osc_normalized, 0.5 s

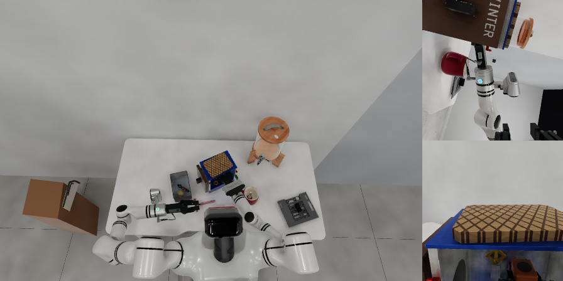R 451 -24 112, 86 38 -34, 40 -92 -1, 30. L 228 103 249, 10 -100 1, 25 3 97, 37. Camera -93 44 1396, 50 -1 -87, -3 -100 0

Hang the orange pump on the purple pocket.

[0.083, 0.031, -0.025, 0.001, 0.003, -0.003, 1.00, -0.002, -0.001, 0.002, 0.000, 0.000, 0.000, -0.22]
